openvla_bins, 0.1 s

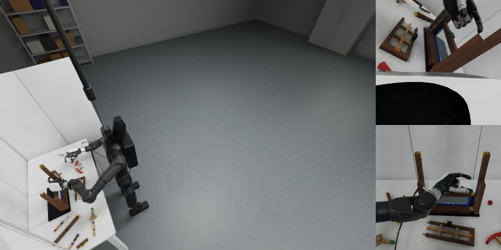R -1174 367 1813, 3 90 -44, -69 -30 -66, 37, tips -61 123 174, -55 184 167, -41 122 106, -58 127 97, -85 124 93. L -1168 451 1618, -49 -48 73, -87 27 -41, 69, tips -4 107 189, -5 197 181, 5 124 115, 24 130 113, 45 130 116. Camera 1692, 0 -70 -72

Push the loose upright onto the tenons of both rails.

124 137 129 131 128 124 79 128 128 128 128 128 128 128 128 128 128 128 128 128 128 128 137 126 124 123 125 131 184 128 128 128 128 128 128 128 128 128 128 128 128 128 128 128
